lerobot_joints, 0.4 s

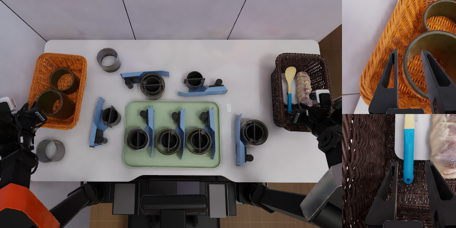R joints -31 92 -52 11 23 -25, 332 -452 91, 67 3 -74, 4 -100 -1, 27. L joints 33 81 -44 -5 -12 6, 317 487 150, 78 27 -57, 32 -95 0, 25. Camera 145 4 847, 20 1 -98, 1 -100 -1
{"right_j1.pos": -31.1, "right_j2.pos": 92.1, "right_j3.pos": -52.0, "right_j4.pos": 10.8, "right_j5.pos": 23.3, "right_j6.pos": -25.1, "right_grip.pos": 29, "left_j1.pos": 32.6, "left_j2.pos": 80.6, "left_j3.pos": -43.8, "left_j4.pos": -5.5, "left_j5.pos": -11.9, "left_j6.pos": 6.3, "left_grip.pos": 27}

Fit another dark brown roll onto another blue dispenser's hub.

{"right_j1.pos": -28.6, "right_j2.pos": 90.5, "right_j3.pos": -69.8, "right_j4.pos": 29.8, "right_j5.pos": 24.1, "right_j6.pos": -27.3, "right_grip.pos": 36, "left_j1.pos": 32.6, "left_j2.pos": 80.6, "left_j3.pos": -43.8, "left_j4.pos": -5.5, "left_j5.pos": -11.9, "left_j6.pos": 6.3, "left_grip.pos": 26}
